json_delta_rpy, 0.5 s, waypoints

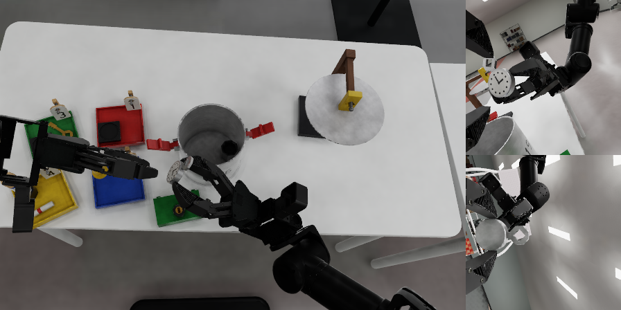R 395 57 274, 31 81 49, 94 -17 -30, 45. L 397 104 297, -3 -92 -40, 49 34 -81, 61. Camera 168 21 962, 36 -9 -93, -2 -100 8

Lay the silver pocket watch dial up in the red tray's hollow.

{"right": {"position": {"x": 1.0, "y": 4.8, "z": 2.5}, "rotation": {"roll": 0.2, "pitch": -0.1, "yaw": 1.0}, "grip": 0.00}, "left": {"position": {"x": 0.7, "y": -4.8, "z": -2.0}, "rotation": {"roll": 0.1, "pitch": 0.1, "yaw": 0.0}, "grip": 0.74}}
